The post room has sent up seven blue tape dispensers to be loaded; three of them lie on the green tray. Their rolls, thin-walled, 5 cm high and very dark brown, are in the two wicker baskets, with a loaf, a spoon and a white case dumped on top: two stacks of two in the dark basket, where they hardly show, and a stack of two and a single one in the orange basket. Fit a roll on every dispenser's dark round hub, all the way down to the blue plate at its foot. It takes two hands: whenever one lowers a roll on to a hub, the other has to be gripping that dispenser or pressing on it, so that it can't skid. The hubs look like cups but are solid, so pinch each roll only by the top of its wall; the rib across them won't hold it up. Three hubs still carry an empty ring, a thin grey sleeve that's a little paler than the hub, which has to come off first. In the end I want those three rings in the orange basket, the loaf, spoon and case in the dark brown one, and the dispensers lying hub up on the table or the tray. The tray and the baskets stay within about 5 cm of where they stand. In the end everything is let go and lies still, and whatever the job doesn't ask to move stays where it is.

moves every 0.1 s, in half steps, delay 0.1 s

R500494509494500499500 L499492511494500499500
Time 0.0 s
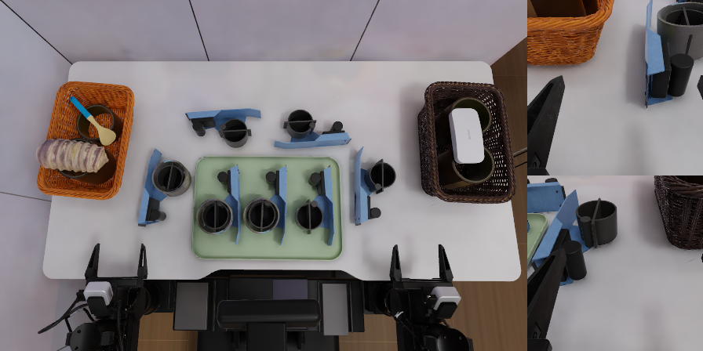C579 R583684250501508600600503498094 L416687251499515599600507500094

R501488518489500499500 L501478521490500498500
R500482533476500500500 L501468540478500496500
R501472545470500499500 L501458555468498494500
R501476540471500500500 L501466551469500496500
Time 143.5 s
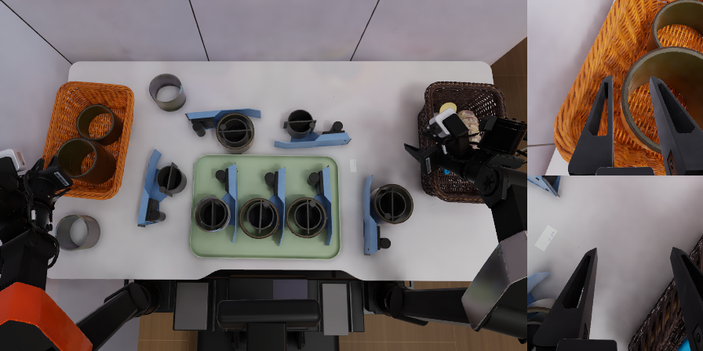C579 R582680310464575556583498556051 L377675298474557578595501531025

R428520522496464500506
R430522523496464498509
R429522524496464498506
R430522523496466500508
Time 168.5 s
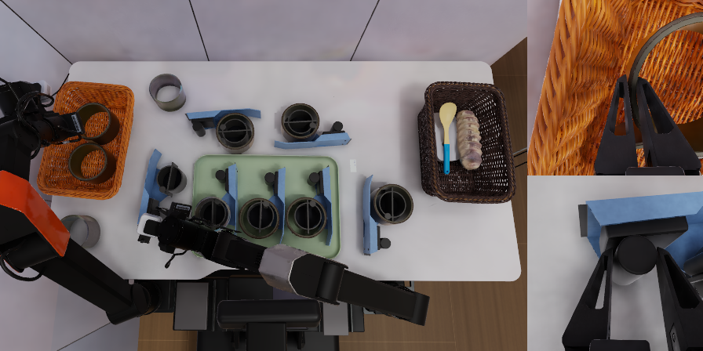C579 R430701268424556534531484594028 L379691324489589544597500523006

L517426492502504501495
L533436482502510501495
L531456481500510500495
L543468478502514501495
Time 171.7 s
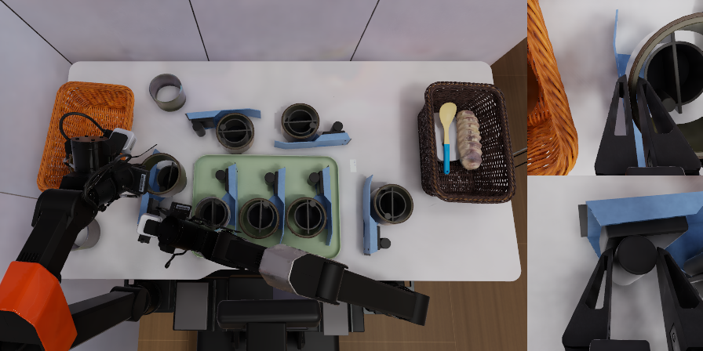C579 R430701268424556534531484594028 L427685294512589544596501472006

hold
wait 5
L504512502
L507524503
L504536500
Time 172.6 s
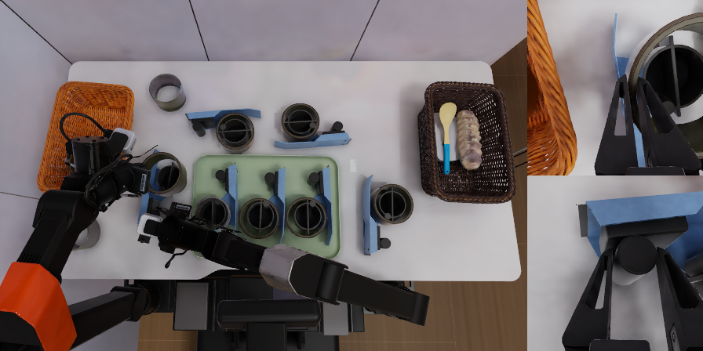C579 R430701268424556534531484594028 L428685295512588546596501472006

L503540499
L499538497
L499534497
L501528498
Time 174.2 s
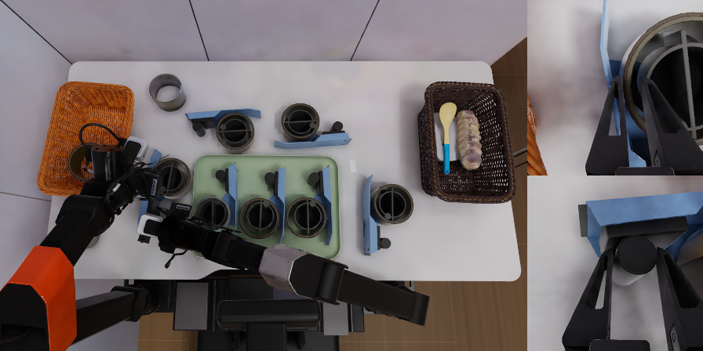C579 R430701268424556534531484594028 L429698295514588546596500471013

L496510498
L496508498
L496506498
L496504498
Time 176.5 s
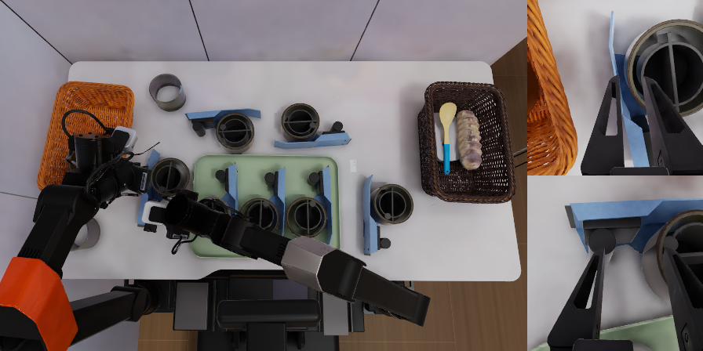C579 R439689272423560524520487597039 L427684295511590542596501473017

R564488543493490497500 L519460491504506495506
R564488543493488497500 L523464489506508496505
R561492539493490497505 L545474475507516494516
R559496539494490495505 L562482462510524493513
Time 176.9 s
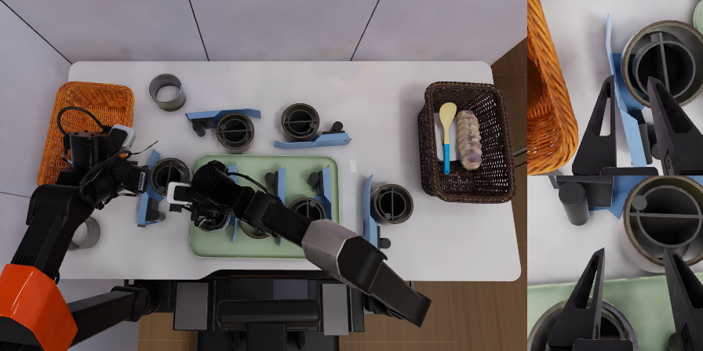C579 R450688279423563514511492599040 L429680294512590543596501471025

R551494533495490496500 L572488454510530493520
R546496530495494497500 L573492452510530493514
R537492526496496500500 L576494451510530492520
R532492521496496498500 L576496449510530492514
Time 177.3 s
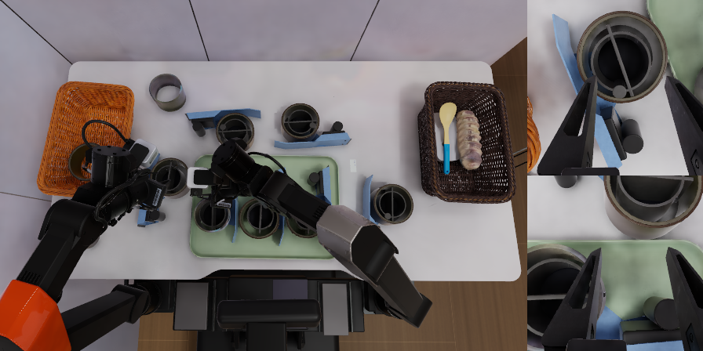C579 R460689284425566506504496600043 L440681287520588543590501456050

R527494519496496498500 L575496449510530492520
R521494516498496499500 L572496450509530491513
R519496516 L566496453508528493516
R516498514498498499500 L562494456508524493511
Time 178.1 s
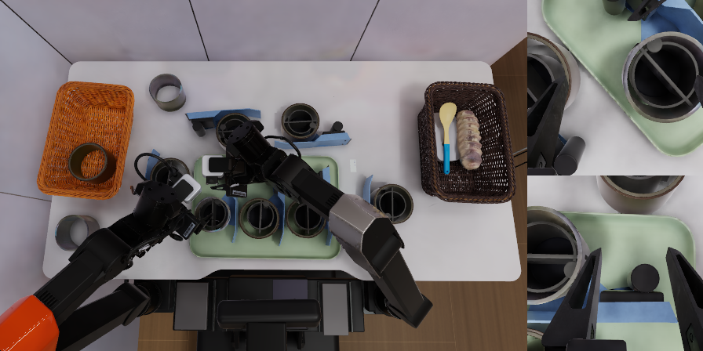C579 R467688288426567500498498600043 L460685274534585540575502434090

R513500510 L528496478503510495500
R511500510497498501500 L524496482503508495500
R506500507 L521496483503506495500
R504500506 L520498485503504495500
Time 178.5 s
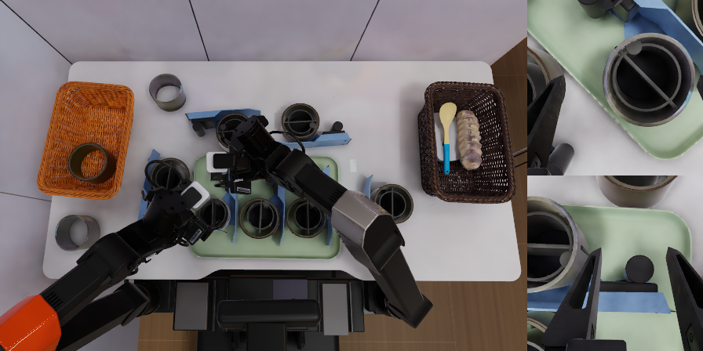C579 R469688290426567498496499600043 L464686271536584540572502431093

R502500505 L521498483501504494500
L520498485501506494500
L517498486500506496500
L515500487502504496500
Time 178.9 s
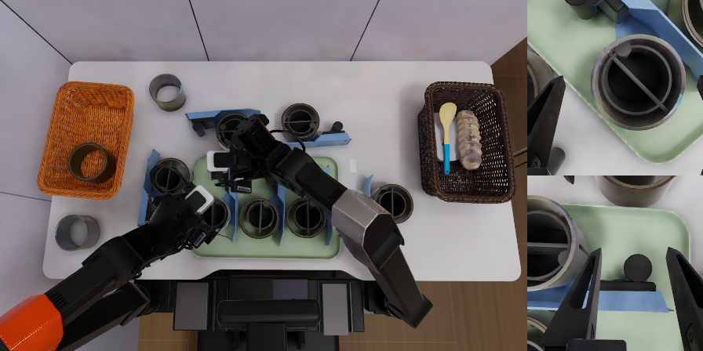C579 R469688290426567498496499600043 L466687270536584540572502431093

L514496489502504496500
L511494490500504496500
L510492493501504494500
L508492493501504494500
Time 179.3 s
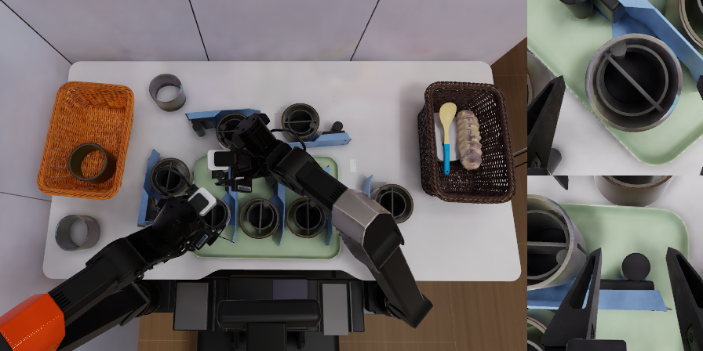C579 R469688290426567498496499600043 L466688269536584540572502431093

L508490493500504496500
L508490493500504496500
L507492494
L504494495
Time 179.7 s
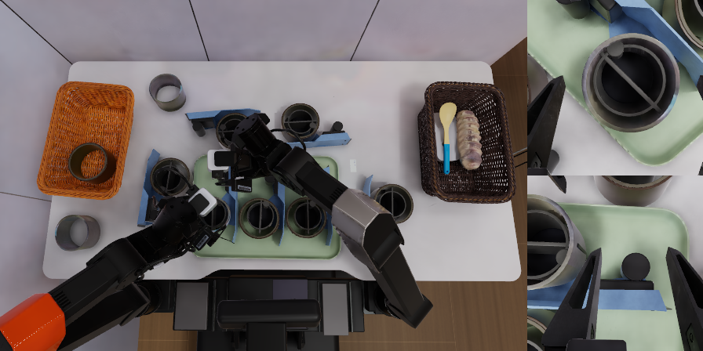C579 R469688290426567498496499600043 L467688268537584540572502430093

L503494497
L500496500
hold
hold
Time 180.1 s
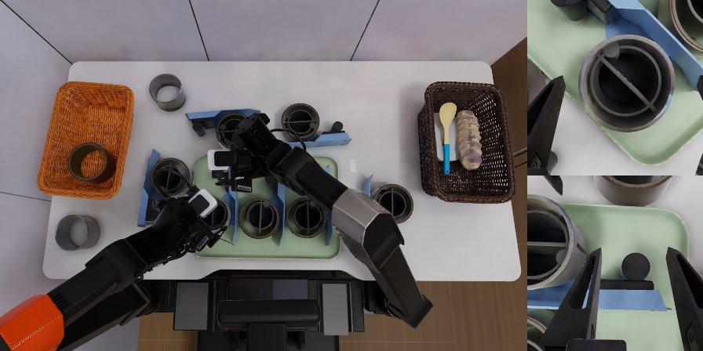C579 R469688290426567498496499600043 L467688268538584539571501430093

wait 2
R501512503500502500500 L500510500
R502522505 L497520501
R504530506499504497500 L497526501
R504528506 L496530500
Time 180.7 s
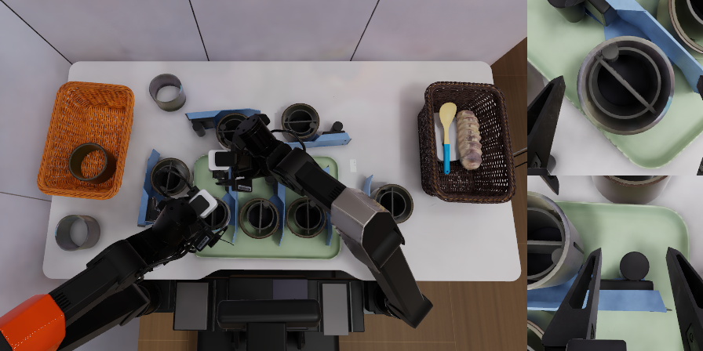C579 R469690291426567498497499600043 L468689268539583540571501430093

R500526504 L497526501
R501524503 L497524501
R501520503 L497522501
R500518500 L497522501
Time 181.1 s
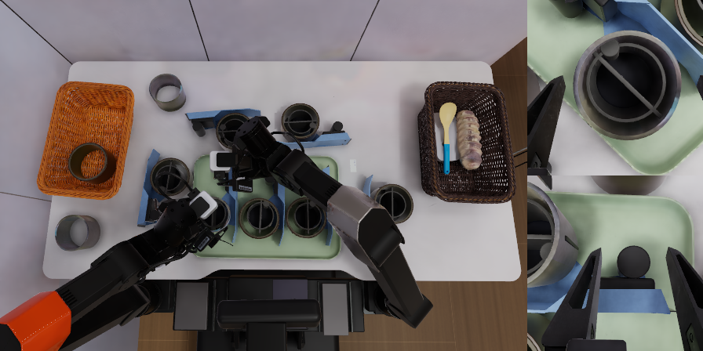C579 R469694291426567498497500600043 L467692268539583540571501430093

R499516502 L497522501
R500518500 L499522502
R500516500 L499520502
R500514500 L500518500
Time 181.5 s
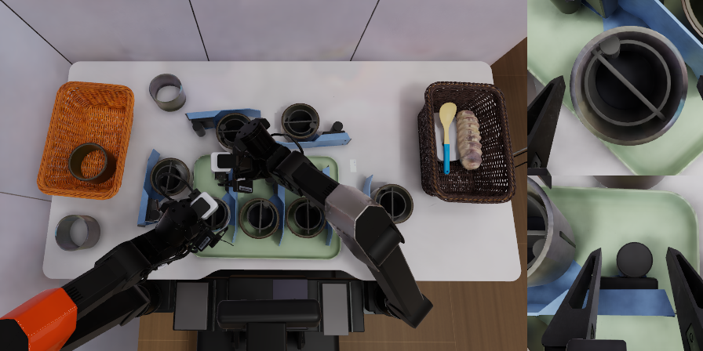C579 R469697291426567498497500600043 L467695268539583540571501430093

R499508502 L498512499
R499504502 L497508501
L499506502
L499506502
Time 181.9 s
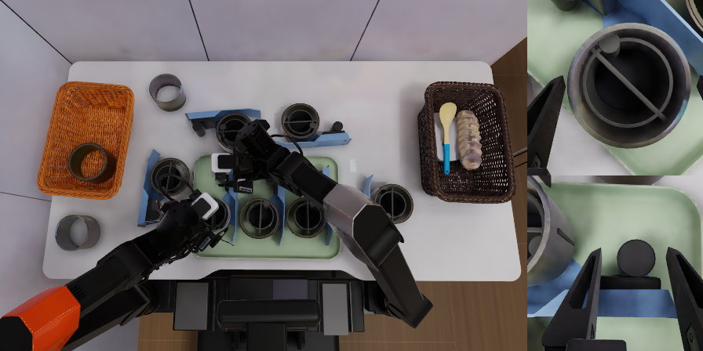C579 R469698291426567498497500600043 L467696268539583540571501430093

L499506502
L500504500
L500502500
hold
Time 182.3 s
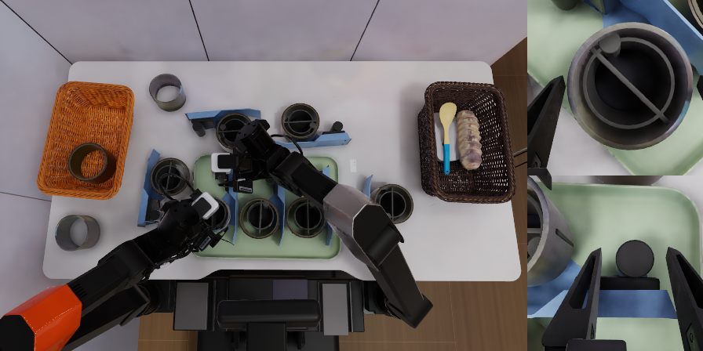C579 R469698292426567499498499600043 L467697268539583540571501430093

hold
R500500500500500500460 L500500500500500500460
R500500500500500500460 L500500500500500500460
R500500500500500500470 L500500500500500500460
R501500498499500502475 L500500500500500500460
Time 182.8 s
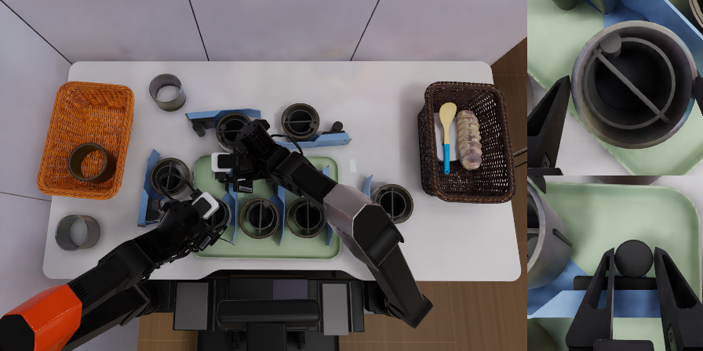C579 R469698292426567499498499600026 L467697268539583540571501430085

R501500498500500500475 L500500500500500500460
R501502498500500500475
L500492500
L500482500
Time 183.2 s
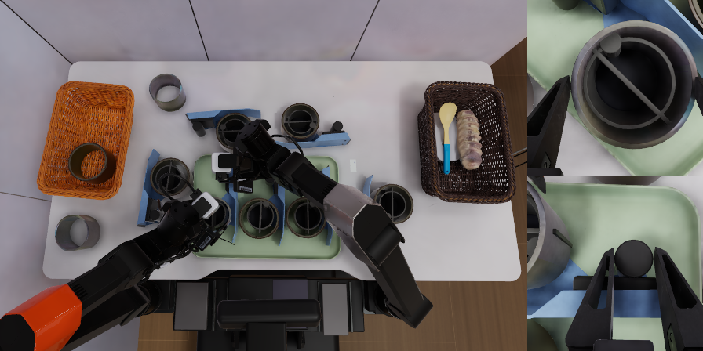C579 R469698292426567499498499600026 L467697268539583540571501430084

L498460499
L500440500
L502424501
L502418501
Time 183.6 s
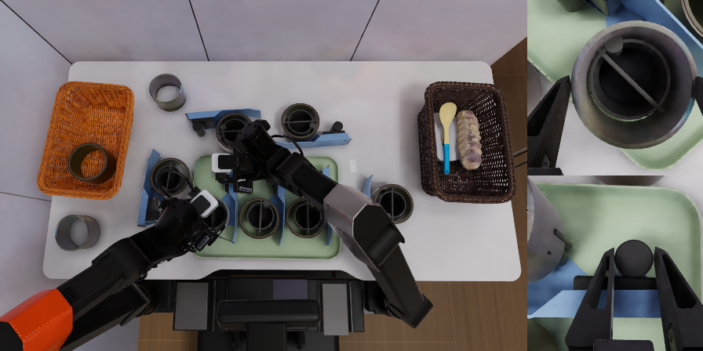C579 R469698292425567499498499600026 L467691268537585538571501430084

L495416506
L490416513504496495490
L487430514503494497490
L470458526503488497490
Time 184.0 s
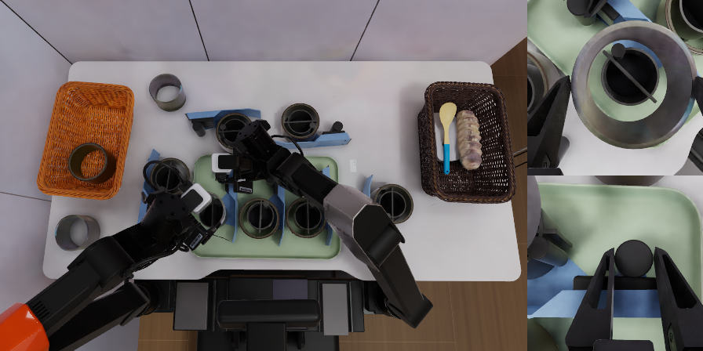C579 R469698291425567499498499600026 L466677269537584539572501430084

L451482539501482498490
L438492548500476500490
L435494549502474501490
L438494548503476499490
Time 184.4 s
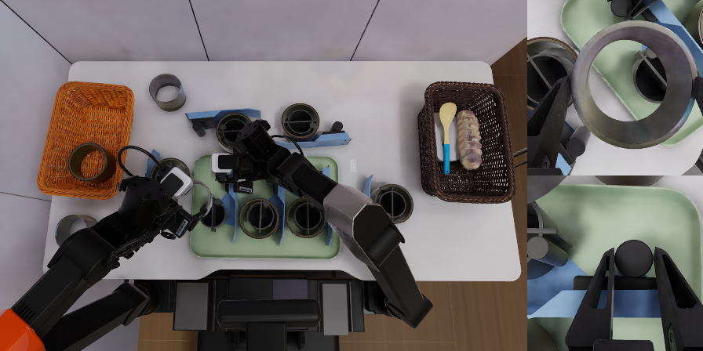C579 R469698291425567499498499600026 L457673276533584543579500439084

L438496548501476498490
L439496551500476500490
L438498553500476500490
L438500553500476500490
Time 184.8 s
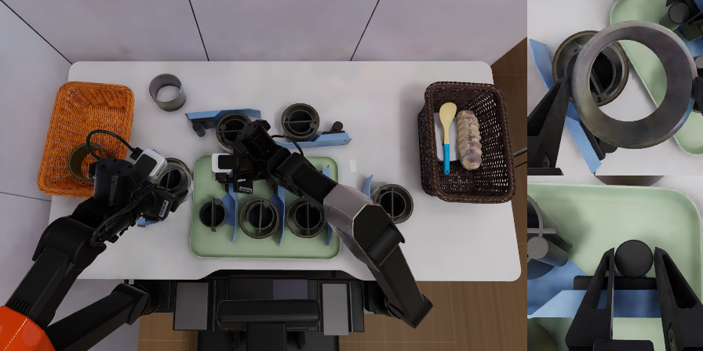C579 R469698291425567499498499600026 L446673285527583548587500451084

L437500550500476500490
L439500551500478500490
L438500553500478500490
L438500553500476500490
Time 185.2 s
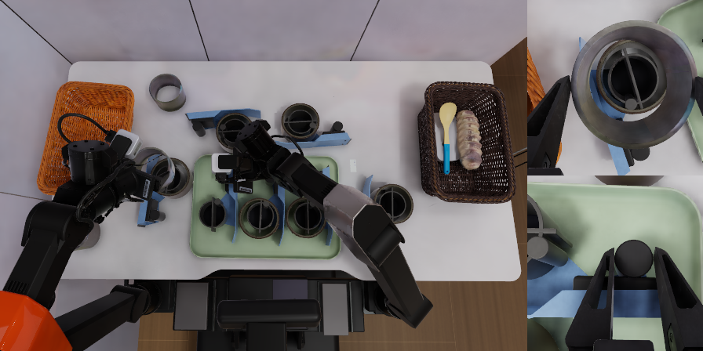C579 R469698291425567499498499600026 L435673294520583551593500464084

L438500553499476502490
L439500551499478502490
L437502550500478500490
L437504550498478499490
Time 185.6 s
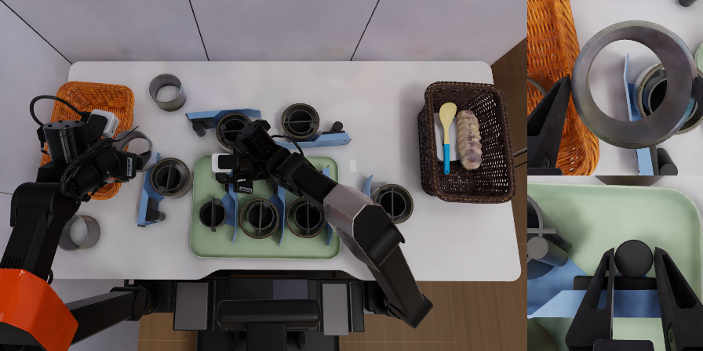C579 R469698292425567499498499600026 L423672303512583555598501478084

L437504550498476499490
L437504550498476499490
L438506548497478501490
L437506550497478501490
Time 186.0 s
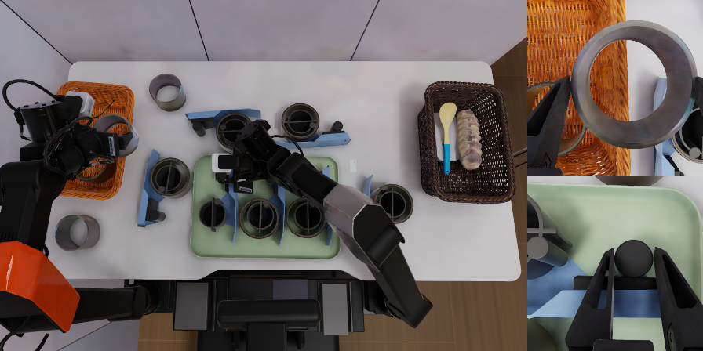C579 R469698292425567499498499600026 L412671312504583556600500492084

L437508550497478501490
L437508550497478501490
L438510548498478499490
L444508545498480499490
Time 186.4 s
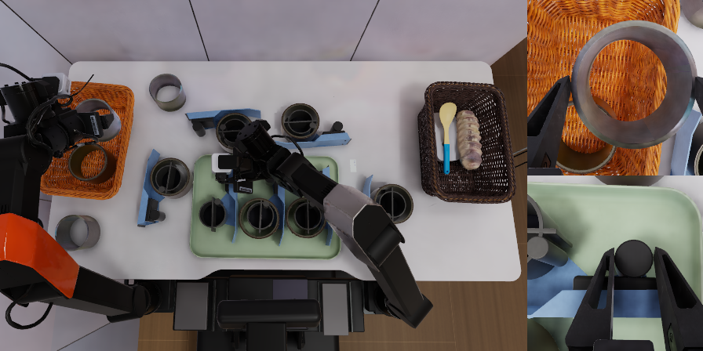C579 R469698292425567499498499600026 L401671321496583556600501507084

L449510538497482501490
L458508533498486499490
L465508528498488499490
L469506523498490499490
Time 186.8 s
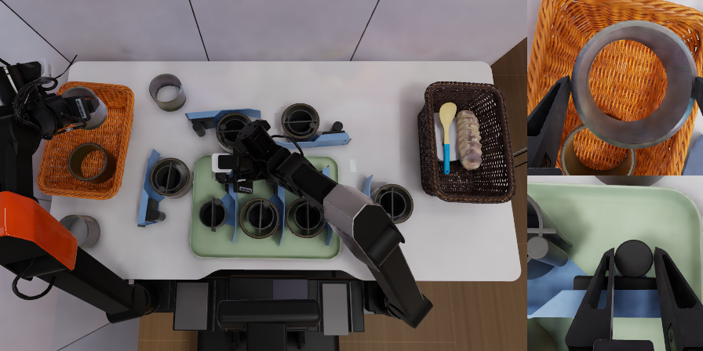C579 R469698292425567499498499600026 L392671328490583555598500517084

L474506519498490499490
L477506516500492500490
L483506514499492502490
L487508509499494502490
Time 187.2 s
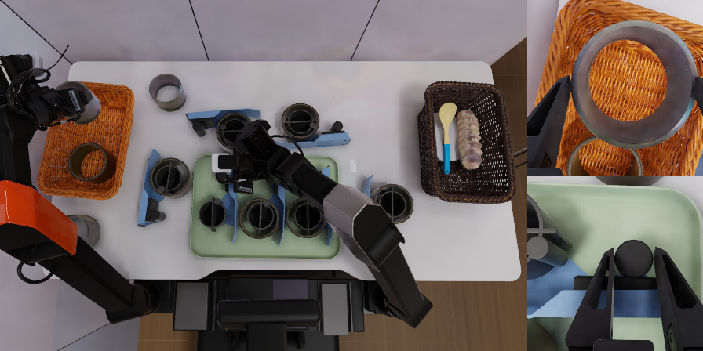C579 R469698292425567499498499600026 L388672332487583554597500523084

L490508507
L494512504
L494512504
L497512501
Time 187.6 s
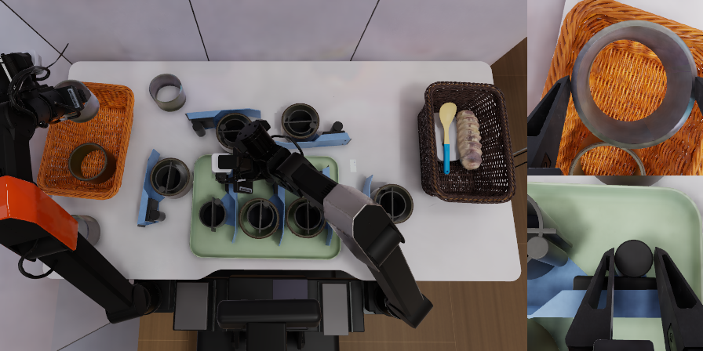C579 R469698292425567499498499600026 L386674333486583554597501525084

L496508498
hold
L498496499
L498492499
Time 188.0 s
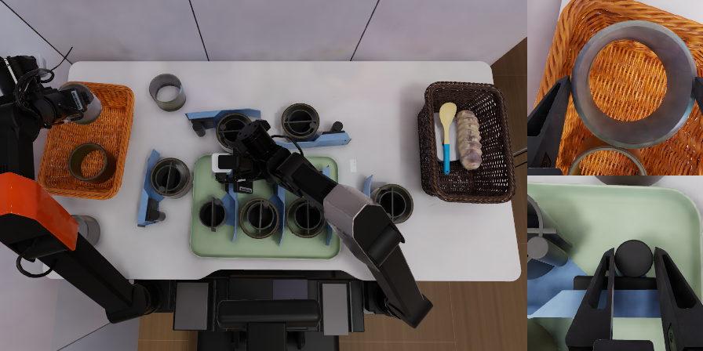C579 R469698292425567499498499600026 L386677333486584553597501525084

L498492499
L498490499
L498490499
L498492499
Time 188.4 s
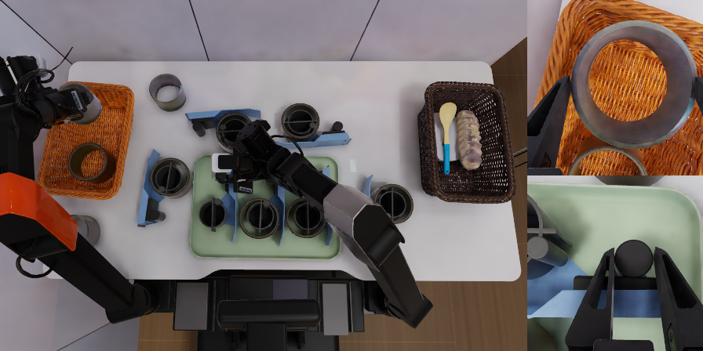C579 R469698292425567499498499600026 L386677333486584553597501525084

L501496498
hold
hold
hold
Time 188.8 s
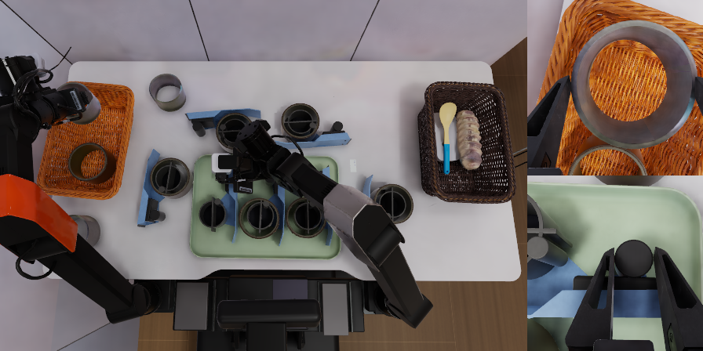C579 R469698292425567499498499600026 L386676333486583553597501525084

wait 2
L500514500
L498528499
L500542496
L501546494
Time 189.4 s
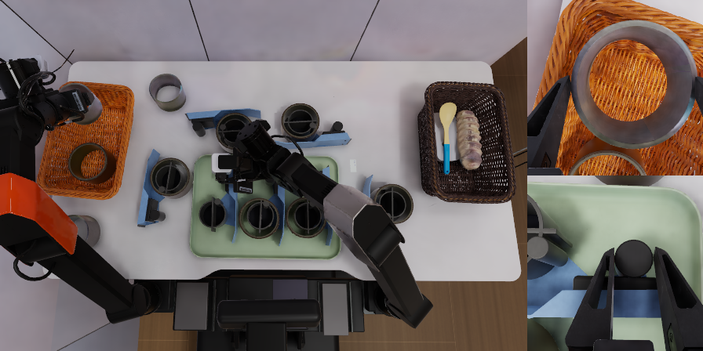C579 R469698292425567499498499600026 L386679333485583554597501525084

L501542494
L501536494
L500528496
L499524497
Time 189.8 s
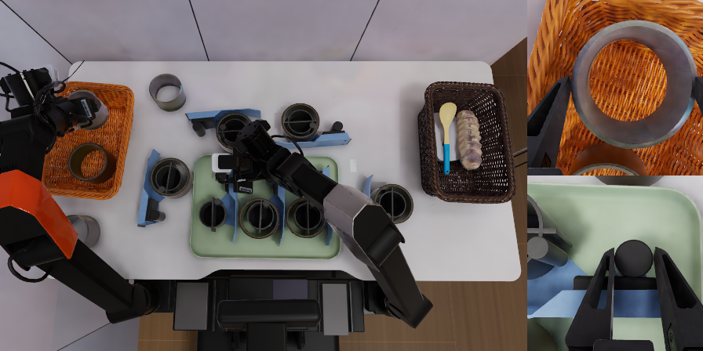C579 R469698292425567499498499600026 L386687333485583554597501525084

L501520498
L501518498
L501516498
L500514500
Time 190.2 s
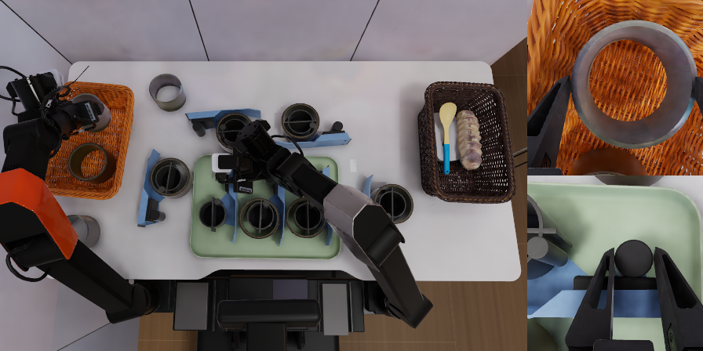C579 R469698292425567499498499600026 L386690333485583554597501525084

L500514500
L501518498
L501518498
L501516498
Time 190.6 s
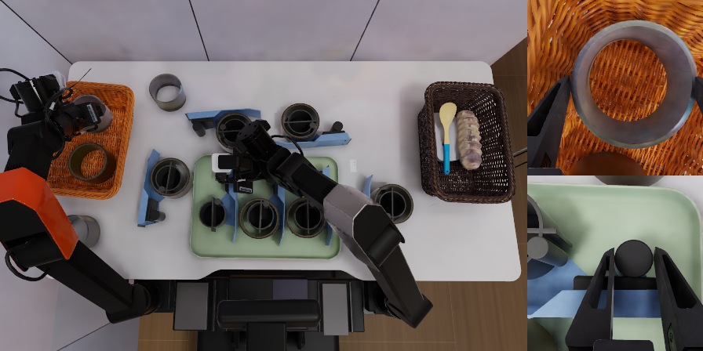C579 R469698292425567499498499600026 L386693333485583554597501525084

L500510500
L500508500
L501506498
L501506498
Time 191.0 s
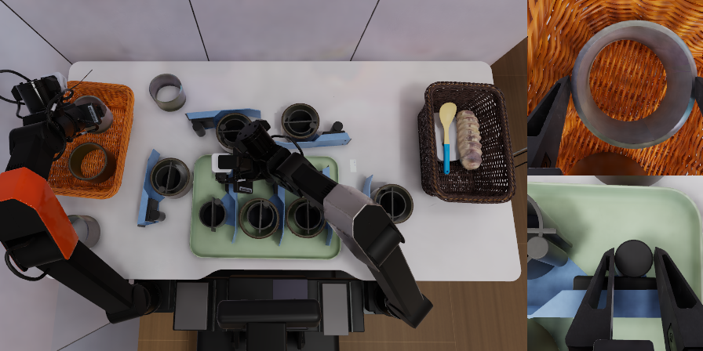C579 R469698292425567499498499600026 L386693333485583554597501525084

L501506498
L501508498
L501506498
L501504498
L501504498
L501504498
hold
L500502500498500499514
L500502500498500499511
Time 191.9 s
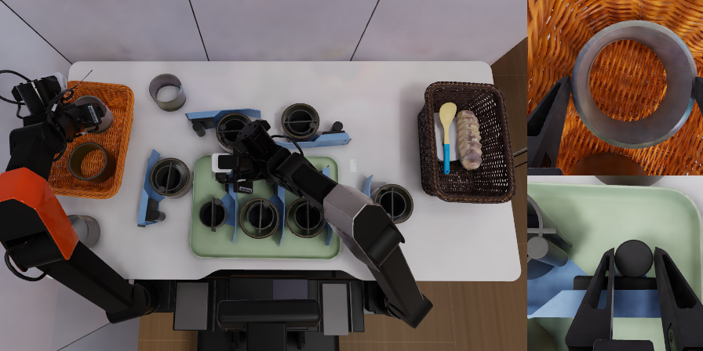C579 R469698292425567499498499600026 L386693333485583555597501525084

L500502500498500499509
hold
hold
hold
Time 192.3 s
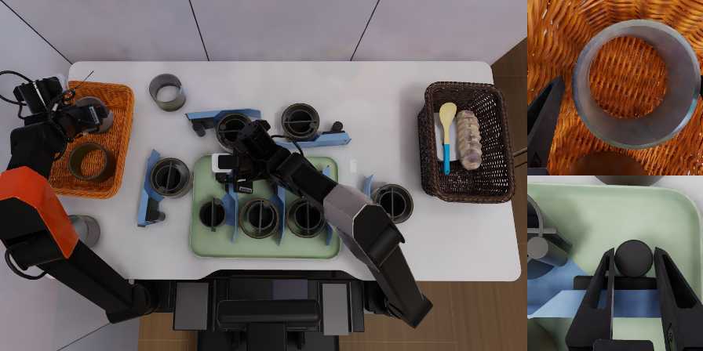C579 R469698292425567499498499600026 L386694332485584553597501525093

hold
L500484500
L500472500
L499450502
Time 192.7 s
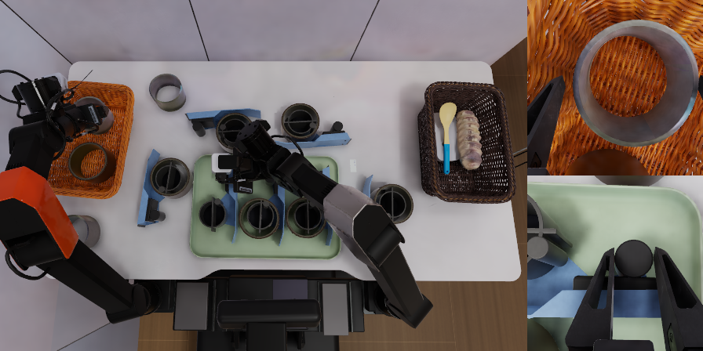C579 R469698292425567499498499600026 L386693332486584553597501525093

L499436502
L506442487502498501490
L513458471502496501490
L524484449500496500478
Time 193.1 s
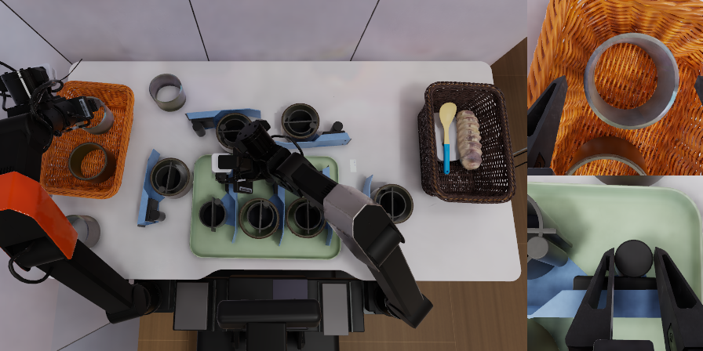C579 R469698292425567499498499600026 L386684331485584553597501526087

L529494438500496500483
L531498437501498498478
L531494442504498500486
L525494450504498502483
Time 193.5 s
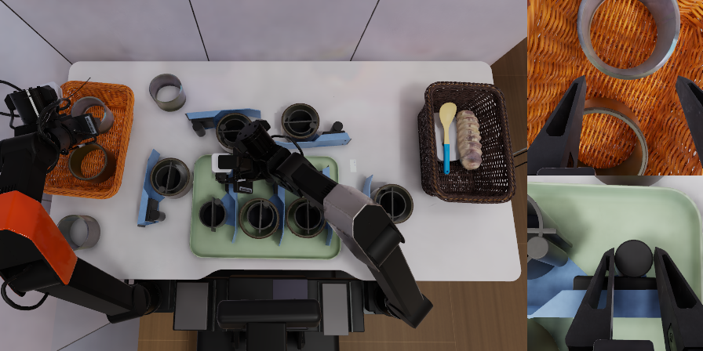C579 R469698292425567499498499600026 L390686320484585550596501529060

L526494455502498501489
L520494465504498500487
L518494471504500502492
L514494475502500501491
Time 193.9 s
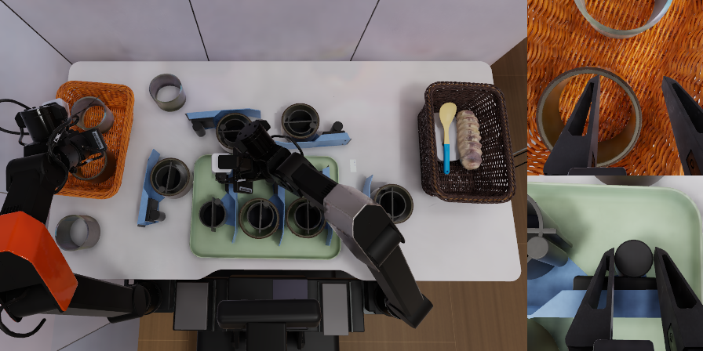C579 R469698292425567499498499600026 L394687312483585549595501531041

L514494480503498499494
L510496483503498499493
L509496485
L509496486502500501495
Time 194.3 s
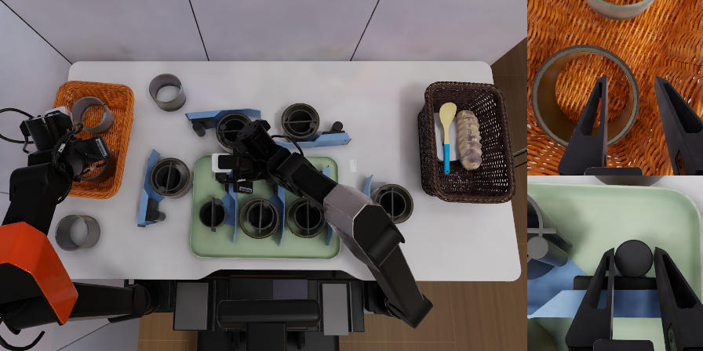C579 R469698292425567499498499600026 L396687308483586549595501532032

L510496487
L510496489502500501495
L508496488
L507496490
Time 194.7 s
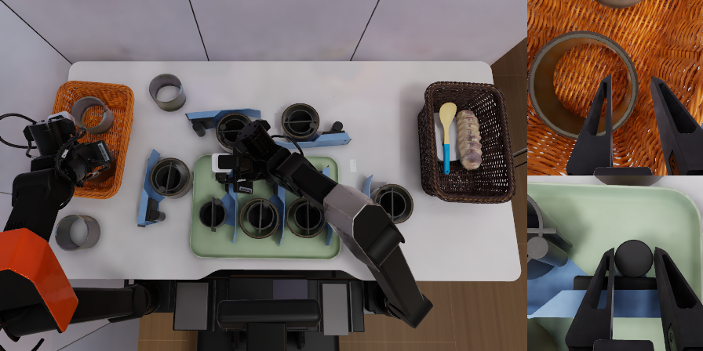C579 R469698292425567499498499600026 L397688306483586548595501532026

L507496490
L507496494
L503496497
L502496501
